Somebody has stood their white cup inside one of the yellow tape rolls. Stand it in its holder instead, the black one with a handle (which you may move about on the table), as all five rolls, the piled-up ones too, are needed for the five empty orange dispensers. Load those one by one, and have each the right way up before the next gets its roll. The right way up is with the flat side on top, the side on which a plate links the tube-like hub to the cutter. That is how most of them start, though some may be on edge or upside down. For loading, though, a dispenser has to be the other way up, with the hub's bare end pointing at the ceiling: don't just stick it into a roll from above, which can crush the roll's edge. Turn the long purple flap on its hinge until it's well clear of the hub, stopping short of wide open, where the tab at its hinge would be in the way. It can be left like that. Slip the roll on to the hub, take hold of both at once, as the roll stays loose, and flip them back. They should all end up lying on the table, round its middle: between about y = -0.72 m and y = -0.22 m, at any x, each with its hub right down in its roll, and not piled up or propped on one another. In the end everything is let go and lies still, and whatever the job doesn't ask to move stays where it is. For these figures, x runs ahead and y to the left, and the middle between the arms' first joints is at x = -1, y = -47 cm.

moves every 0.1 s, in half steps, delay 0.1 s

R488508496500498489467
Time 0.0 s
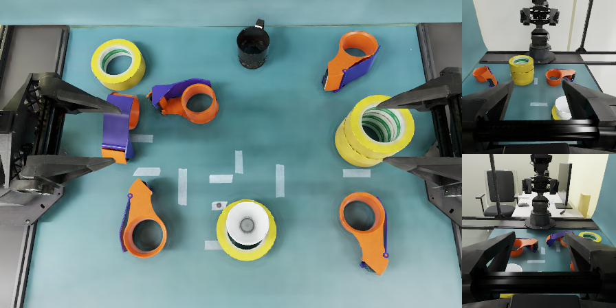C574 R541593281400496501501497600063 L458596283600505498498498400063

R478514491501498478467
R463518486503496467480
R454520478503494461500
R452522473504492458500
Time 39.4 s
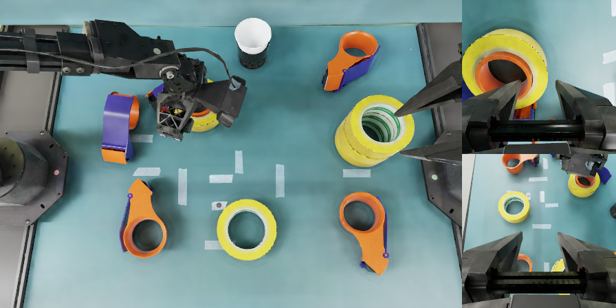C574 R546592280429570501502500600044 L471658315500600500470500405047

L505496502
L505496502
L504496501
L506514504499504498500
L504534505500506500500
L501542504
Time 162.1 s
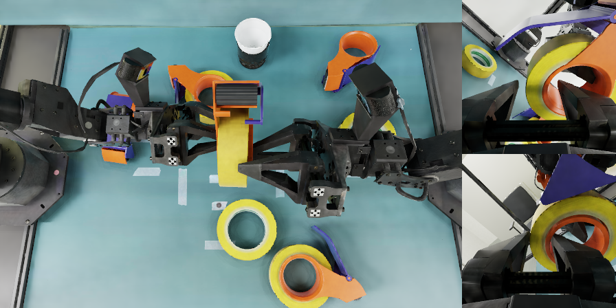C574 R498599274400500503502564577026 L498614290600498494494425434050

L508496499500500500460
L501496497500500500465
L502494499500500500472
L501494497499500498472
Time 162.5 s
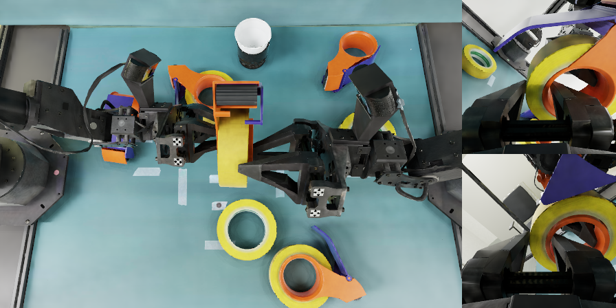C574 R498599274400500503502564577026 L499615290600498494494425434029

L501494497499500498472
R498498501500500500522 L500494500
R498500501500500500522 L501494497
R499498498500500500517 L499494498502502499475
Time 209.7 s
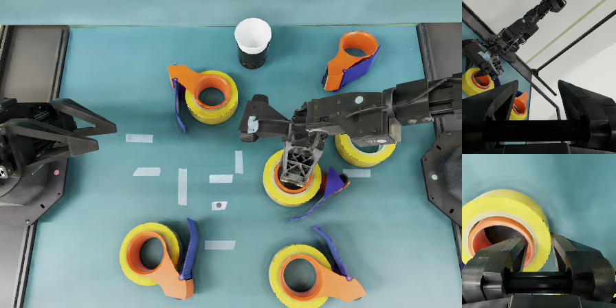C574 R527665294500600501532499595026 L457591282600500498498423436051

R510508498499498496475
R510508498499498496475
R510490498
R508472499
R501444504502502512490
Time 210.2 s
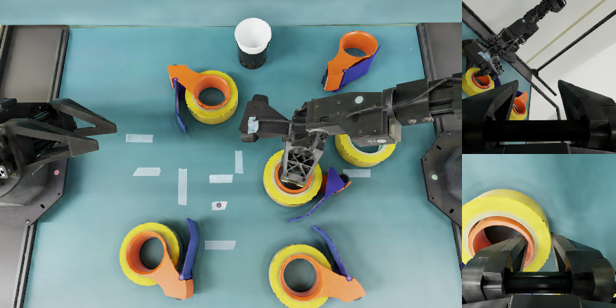C574 R528665294501600501531499595026 L457591282600500498498423436051

R486418509506506528490
R488432509505504526490
R489450510506506530490
R488458513507510536490
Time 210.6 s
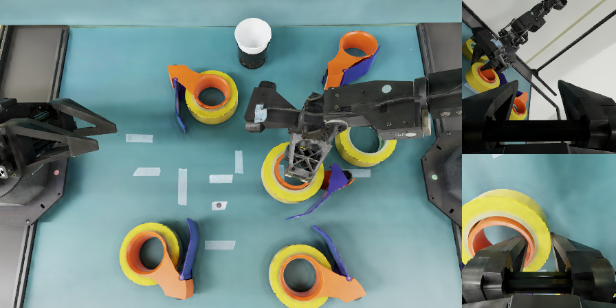C574 R526655294490599503533500594026 L457591282600500498498423436051

R479452514507510544490
R478452514508510546490
R477450513506510547490
R475450513505510549490
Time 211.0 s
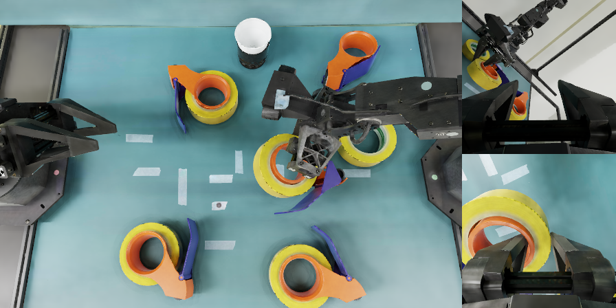C574 R522647296464593509538506592026 L457591282600500498498423436051

R474448511505508549490
R472446512502508548490
R472444510502508548490
R472442510501508549490
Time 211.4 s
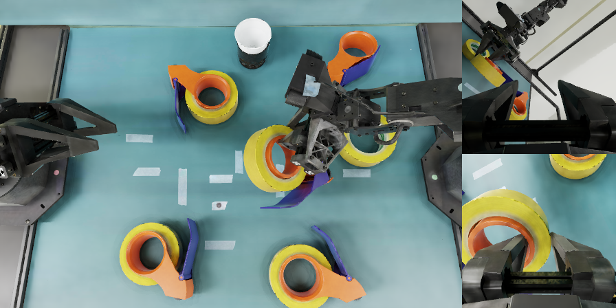C574 R518640297442581512539514591026 L457591282600500498498423436051

R471438508501506549490
R469438507499504549490
R470436505497504550490
R469434503497502550490
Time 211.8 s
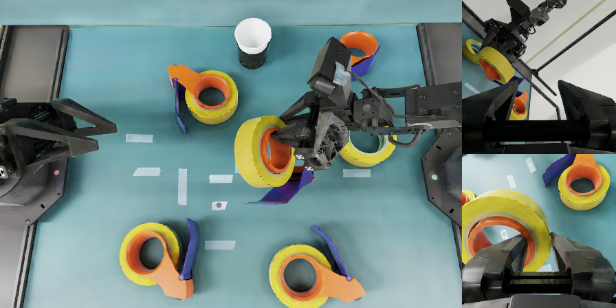C574 R512630297423562513536525590026 L457591282600500498498423436051

R468430501495500551490 L519504495498502501500
R470430500492500550490 L538504488
R472434499495498546490 L560510483
R475442496496496542490 L572512476
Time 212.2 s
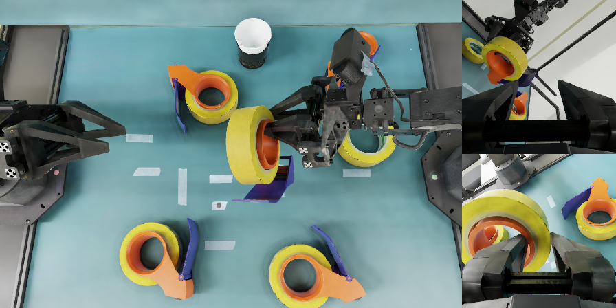C574 R506619296408538511526537589026 L461592281600501497499422437051

R480458499493498532490 L565512479
R480464499492496531490 L560514483
R480466497492496531490 L555510487
R480470499493496528490 L549508489
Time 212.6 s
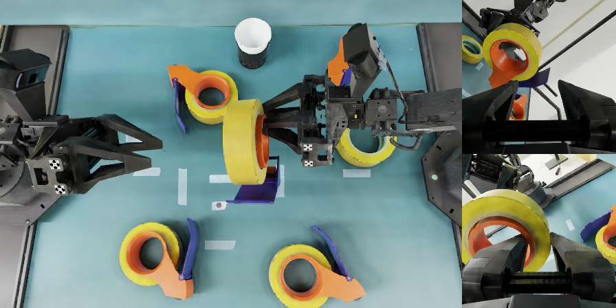C574 R502610293402517506513546588026 L474596277600502497499423437051

R488482502494498519490 L529500492
R491494503495498517490 L523498494
R491502503495498517490 L523496494
R492506503495498515490 L523498494
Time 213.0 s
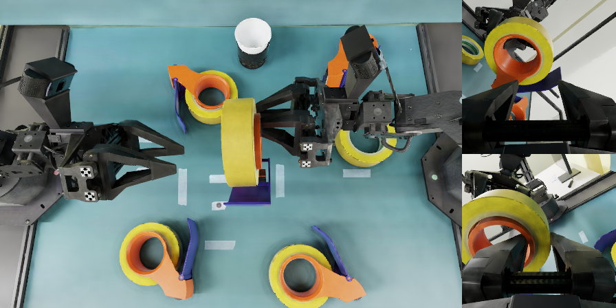C574 R499608292400508503507549587026 L479598276600502497499423437051

R494506502494498513490 L519496495
R496504506495500510490 L514494497
R498510507496500508490 L512492498
R502514510 L513490500
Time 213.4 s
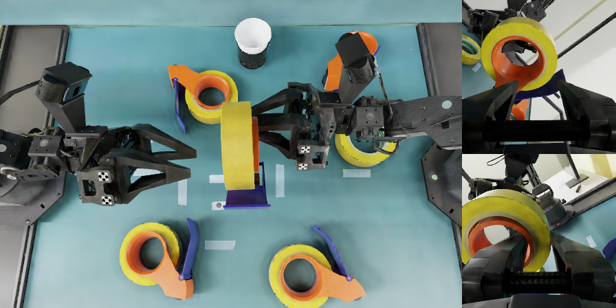C574 R498609291400501501502552586026 L483599275600502497499423436051

R504518511 L513490500
R504514511 L509490501
R503506509 L503490503
R503502509 L499488504
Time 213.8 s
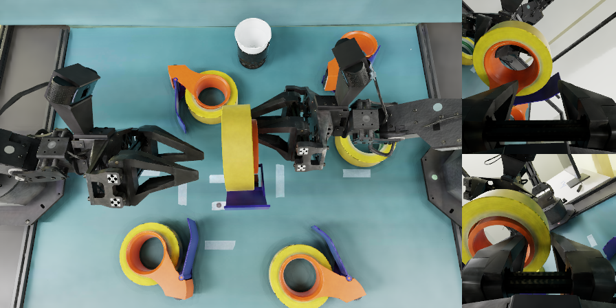C574 R498612291400500501501552585026 L485599274600502496499423436051

R503500509 L499488504
R503500509 L499488504
R504500511 L498488505
R504500511 L498488505
R503500509 L497488503
R503500509 L497488503
R505500509 L498488505
R504500511 L498488505
R505500509 L498488505
R505500509 L498488505
R503498509 L498488505
R503498509 L497488503
R503498509 L519482506500494494500
R503498509 L541478508499490492500
R503498509 L550480508499492492500
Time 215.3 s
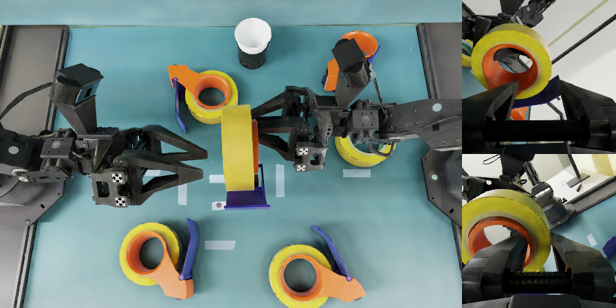C574 R498612291400500501501552585026 L487599275600501498500423437051

R503498509 L547484502500498494500
R503498509 L543486501
R503498509 L538486505
R503498509 L529484509
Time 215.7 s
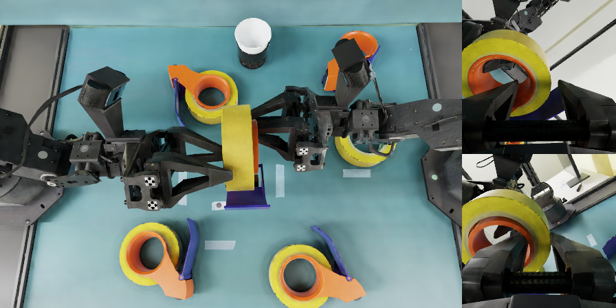C574 R498612291400500501501552585026 L496598274600500499499423436051

R503498509 L522484509
R503498509 L512484509499498496460
R504498511 L503486509497498497460
R504498511 L499486509497498497464
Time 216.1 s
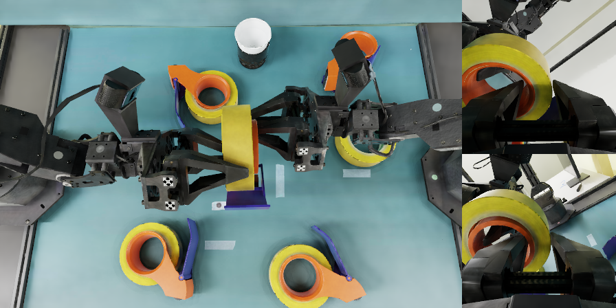C574 R498612291400500501501553585026 L500598274600499499499423436033

R503498509 L497484510499498496471
R503498508 L497486510499498496472
R503498509 L497486510499498496472
R503498509501504502522 L497486510
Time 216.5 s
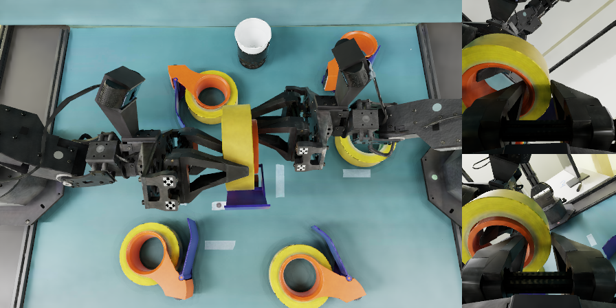C574 R498612291400500501501553585026 L500598274600499499499423436030

R503498509501504502522 L497486510
R503500508501502502517 L496486508497498497474
R504500505 L496482506499498496475
R504500505 L496480506499498496475
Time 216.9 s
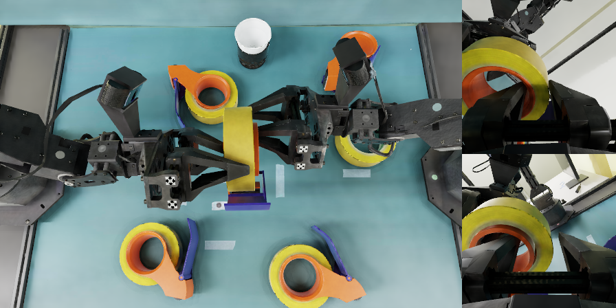C574 R498612292400500502501553585047 L500599274600500499500423436026

R505502507 L496478506499498496475
R503500508 L496478506
R522502507 L483476506502500493490
R541502507 L468476505502500495490
